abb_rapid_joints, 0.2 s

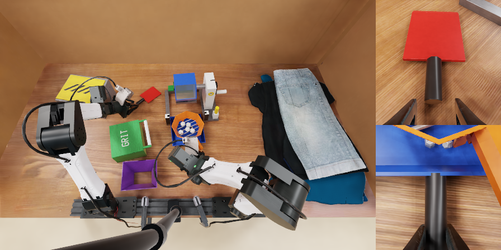R joints 57 84 28 -10 26 44, 211 -64 19, 57 6 -82, 12 -99 1, 16. L joints 7 121 64 4 41 39, 472 217 28, 57 -57 -60, -69 -72 3, 33. Camera -48 -50 805, 46 0 -89, 0 -100 0
T_ROB_R: MoveAbsJ [57.0,83.8,27.8,-10.4,25.6,43.8], vmax, fine, tool0;
T_ROB_R: g_MoveTo 15.9;
T_ROB_L: MoveAbsJ [7.5,120.7,63.9,3.6,40.7,38.6], vmax, fine, tool0;
T_ROB_L: g_MoveTo 33.1;

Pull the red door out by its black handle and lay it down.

T_ROB_R: MoveAbsJ [62.3,79.1,24.8,-14.3,28.2,50.8], vmax, fine, tool0;
T_ROB_R: g_MoveTo 0.0;
T_ROB_L: MoveAbsJ [7.6,119.3,64.5,3.7,42.1,39.0], vmax, fine, tool0;
T_ROB_L: g_MoveTo 33.7;
